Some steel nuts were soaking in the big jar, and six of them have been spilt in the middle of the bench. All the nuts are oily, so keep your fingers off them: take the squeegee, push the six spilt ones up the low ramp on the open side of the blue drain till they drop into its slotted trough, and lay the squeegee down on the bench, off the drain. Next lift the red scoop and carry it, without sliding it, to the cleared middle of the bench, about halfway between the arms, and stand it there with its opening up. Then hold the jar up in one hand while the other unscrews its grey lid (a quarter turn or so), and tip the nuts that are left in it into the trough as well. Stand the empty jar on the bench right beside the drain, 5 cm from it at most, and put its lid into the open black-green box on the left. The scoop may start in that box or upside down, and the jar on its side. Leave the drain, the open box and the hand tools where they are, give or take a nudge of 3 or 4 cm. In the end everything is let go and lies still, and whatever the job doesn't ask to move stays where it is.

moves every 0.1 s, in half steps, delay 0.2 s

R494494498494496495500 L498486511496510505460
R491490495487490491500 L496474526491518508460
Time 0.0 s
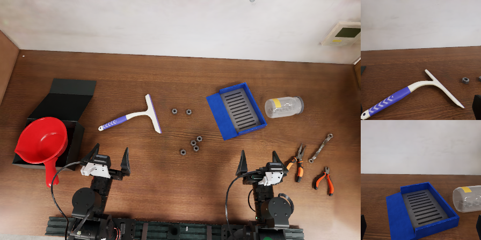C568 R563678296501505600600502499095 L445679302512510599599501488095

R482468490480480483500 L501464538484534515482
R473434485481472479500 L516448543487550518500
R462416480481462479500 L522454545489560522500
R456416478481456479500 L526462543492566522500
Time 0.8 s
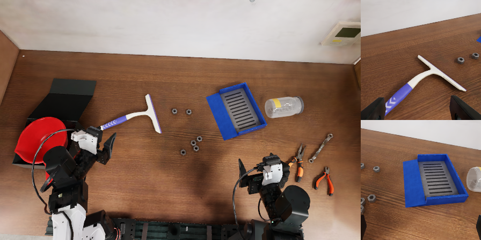C568 R557673289481542589597495523095 L441679317539540583590503457056

R450406478503454500500 L505484536510546519500
R453406481507458504500 L501494538507546519500
R456408478506462508500 L499504544501548520500
R468422488512470505500 L494514556500552521500
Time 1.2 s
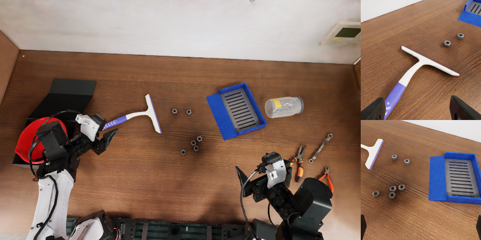C568 R551662284463550578591502542095 L442682322553551568578503437056

R479442497517478502500 L492518559503552524500
R484464500513486500500 L493520560504554522500
R489470501510490501500 L492522562504554522500
R492472501508494499500 L496530563504554522500
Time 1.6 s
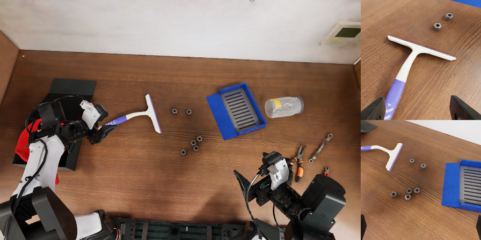C568 R548656282454548575586503551095 L439689330563562547561499421056

R493472502508494499500 L498534557504548522500
R494478500507496501500 L499532547506540518500
R497488500 L504530535508528512500
R499494502 L506526526509518508500
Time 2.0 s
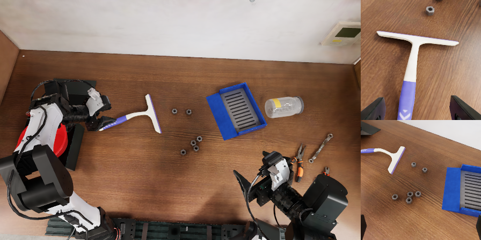C568 R547653282452545575585502553095 L439695338566570528541498409056

R502496501 L511522518506512505500
L513518516506508502500
L511516518504506501500
L511518515
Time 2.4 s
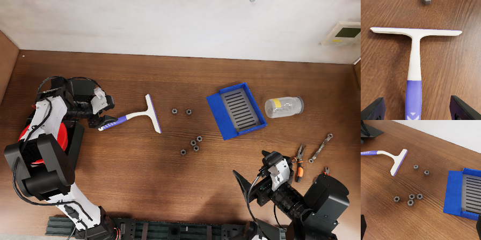C568 R547652282451545575584502554095 L439699340565572526535501406056

L512520513
L512520513
L512516510
L512512508
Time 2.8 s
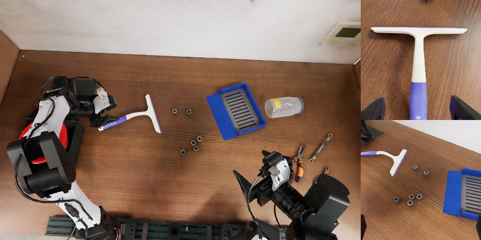C568 R547652282451545575584502554095 L440701341564572526534503406056

L510510504
L510508504
L510508504
L510508504
L507506504
L503502503
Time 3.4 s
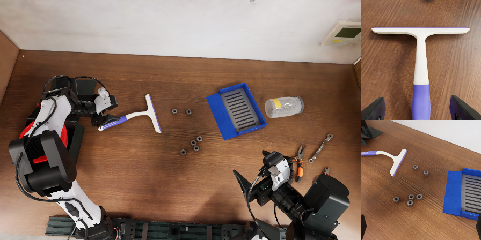C568 R547652282451545575584502554095 L441702342565572525533503406056

L503498503
L502496504
L502494504
L503496503
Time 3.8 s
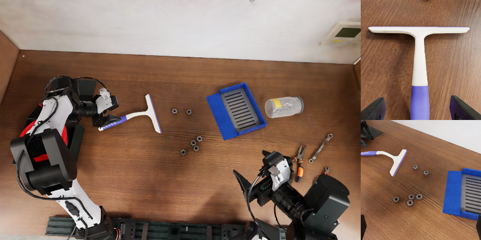C568 R547652282451545575584502554095 L441703342565572524533502406056

L500496503
L500496503
hold
hold
hold
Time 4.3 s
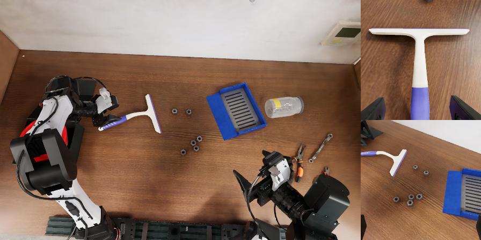C568 R547652282451545575584502554095 L441703342566571525533502406056

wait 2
L511524502
L526546504
L541572498496502499500
L547588485487502497500
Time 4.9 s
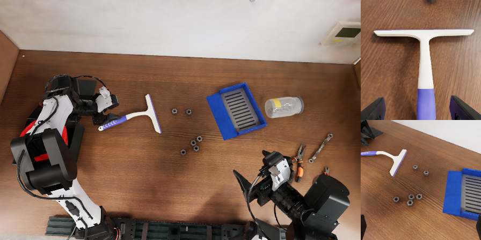C568 R547652282451545575584502554095 L442704345565571529533508406056

L540582482487500497500
L531570482487498497500
L519544482489496498500
L510530479490496499500
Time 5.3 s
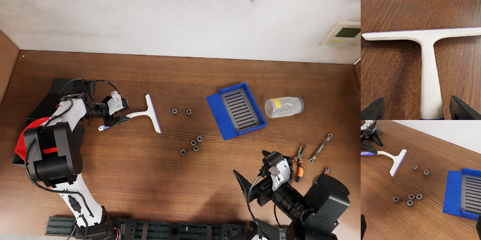C568 R547652282451545575584502554095 L449715346566570526531507405056

L504520480492498501500
L503518481492498501500
L502516483493498502460
L502516483493500502460
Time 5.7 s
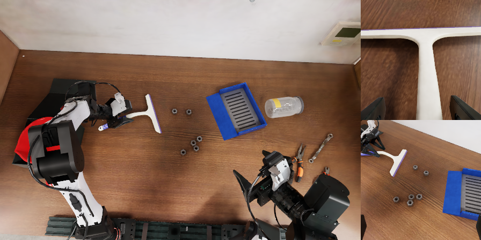C568 R547652282451545575584502554095 L450717346566570526532505405056

L502516483493500502466
L502516483494500500480
L502516483494500500480
L502516483494500500480
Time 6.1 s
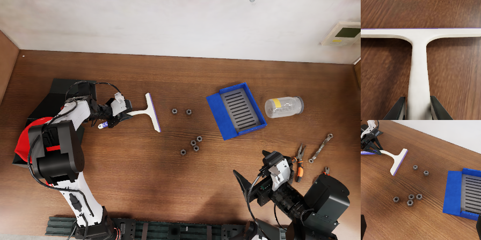C568 R547652282451545575584502554095 L450717346567570526532505405021

L499468492499502504490
L498422499506504505490
L512418523504516511490
L523422556510528516490
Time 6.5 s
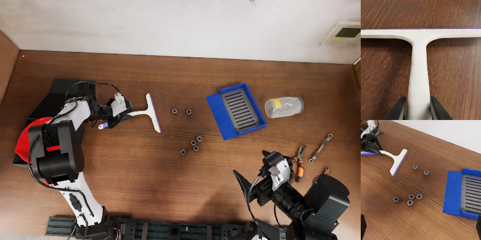C568 R547652282451545575584502554095 L451716343568570522532499405021

L536438584518540519490
L537474574513542519490
L521494552511532515490
L515498547513526516490
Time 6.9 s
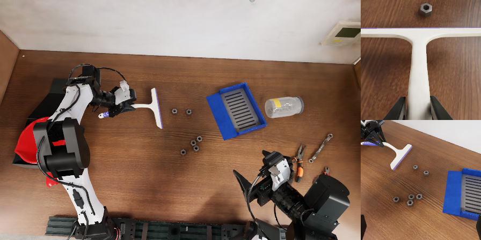C568 R547652282451545575584502554095 L457706351565575509515499401021

L513494543510522516490
L517496541510520516490
L515498532508518512490
L509502521508512512490
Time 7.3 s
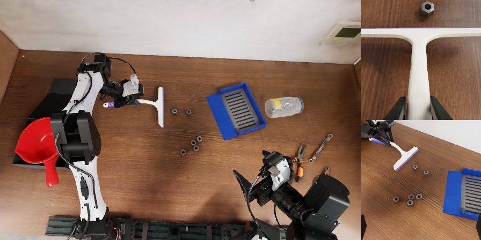C568 R547652282451545575584502554095 L461708357560580502503500400021

L503504518509506511490
L501502514509504511490
L502504513508502509490
L504506511505502510490
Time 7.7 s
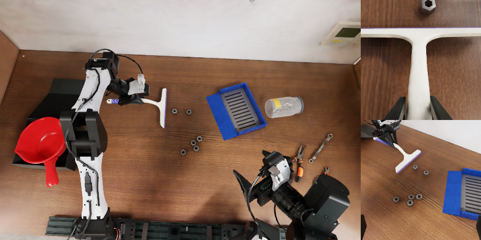C568 R547652282451545575584502554095 L463711358556583499499500400021

L503510505504500511490
L500510506503500508490
L499506502500498506490
L494502498498498506490
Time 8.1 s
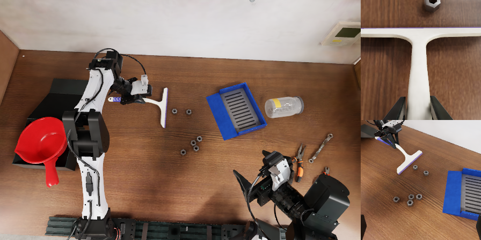C568 R547652282451545575584502554095 L464712360553585501497503400021

L494502498498498506490
L494502500499498507490
L494502500500498506490
L494502500500498506490
L493502499
L496502499
L496502499
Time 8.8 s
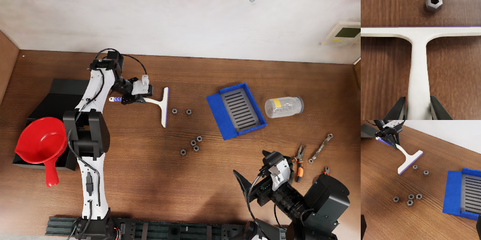C568 R547652282451545575584502554095 L464712360553585501497503400021

L496500499
L496498499
L497496500
L497496500
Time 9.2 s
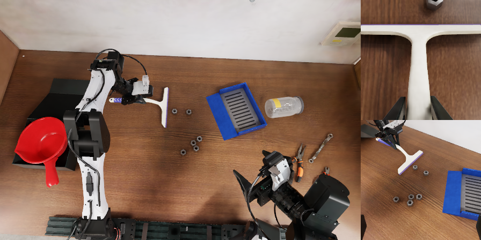C568 R547652282451545575584502554095 L464713360552586501498503400021

L497494500
L497494500
L499492502
L499492502
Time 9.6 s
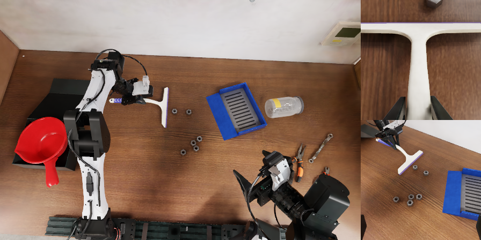C568 R547652282451545575584502554095 L464713359551586501498502400021

L527490502502498507490
L553488503503498515490
L579490497501494514490
L596494496502494507490
L569492496502492501490
L564490497500488497490
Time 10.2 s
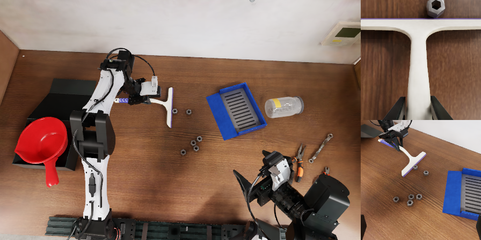C568 R547652282451545575584502554095 L474714359543590502498503400021

L571488498500486494490
L559486499501488493490
L575484493501488493490
L582482491501484493490
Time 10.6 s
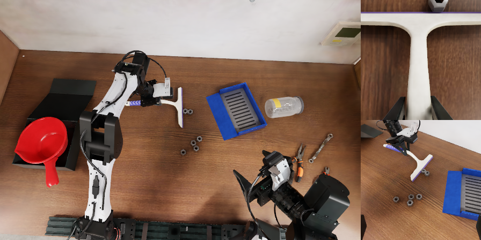C568 R547652282451545575584502554095 L483715358541591504504503400021

L566480494501486493490
L574478490499482492490
L580476493501478490490
L565476495501480490490
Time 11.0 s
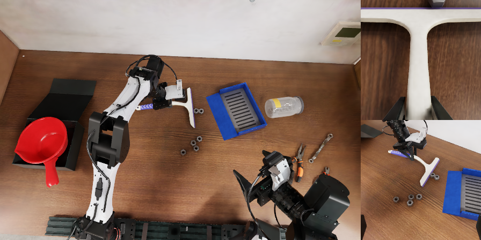C568 R547652282451545575584502554095 L493716356540592507511503401021

L574474490501478490490
L580472493501474490490
L565472495501478490490
L571484501499480489490
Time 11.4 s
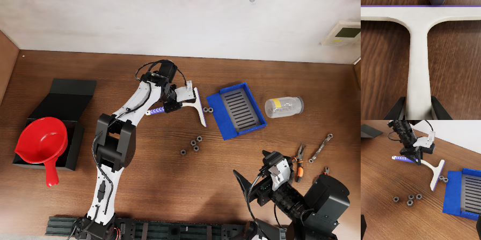C568 R547652282451545575584502554095 L503717355538591513523504403021

L573498510499480489490
L558498513499484489490
L565498517500488487490
L570502520500490487490
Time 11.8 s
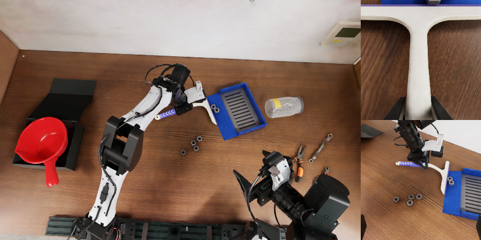C568 R547652282451545575584502554095 L512716354537591517533504406021

L578504523500490487490
L583504517499492486490
L579508510498492487490
L574512506496492489490
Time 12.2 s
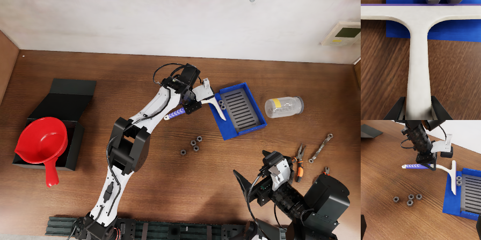C568 R547652282451545575584502554095 L521715357539590521539505408021

L533468502496494489490
L504424498500500487490
L489402464502496489490
L484378433504490490490
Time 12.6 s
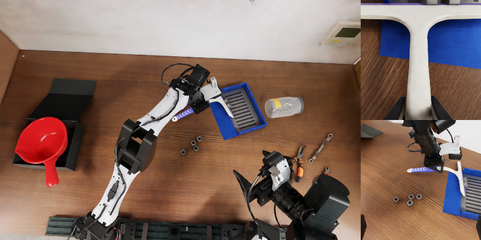C568 R547652282451545575584502554095 L525715357537590522544503410021

L482380426506488490490
L488398431505488491490
L486430430500488494490
L489462451497490495490
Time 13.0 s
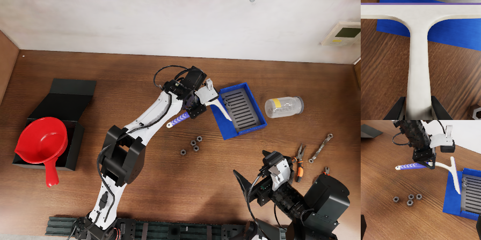C568 R547652282451545575584502554095 L519700345535590524550504414021

L487466451497490497490
L482460445498488496490
L479450432498488496490
L491450452501492493490
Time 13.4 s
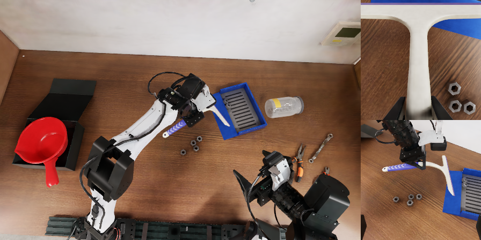C568 R547652282451545575584502554095 L514698335530592524556503417021

L489458451500490494490
L481474439497488497490
L476480424494488500490
L487474444497492497490
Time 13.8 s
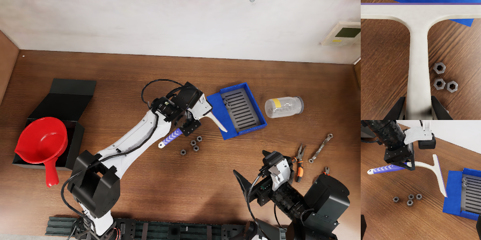C568 R547652282451545575584502554095 L509694325528593525562503421021

L485478447498490496490
L479490439497488497490
L473496427494486498490
L486490449495490496490
